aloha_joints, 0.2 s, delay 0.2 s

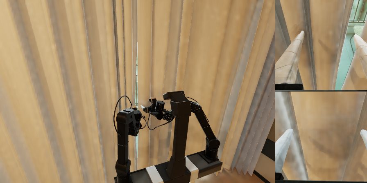R joints 68 117 -75 -54 -63 -9, 331 53 455, 100 8 0, 8 -100 0, 98. L joints -41 93 -17 -81 38 3, 354 189 397, 100 -2 -1, -2 -100 -1, 70. Camera -566 427 929, 89 -29 -34, -30 -95 0
[-0.718, 1.631, -0.300, -1.412, 0.669, 0.044, 0.71, 1.183, 2.049, -1.310, -0.938, -1.105, -0.158, 1.00]

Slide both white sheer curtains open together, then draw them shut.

[-0.685, 1.655, -0.340, -1.396, 0.637, 0.037, 0.70, 1.159, 2.060, -1.339, -0.910, -1.080, -0.150, 1.00]
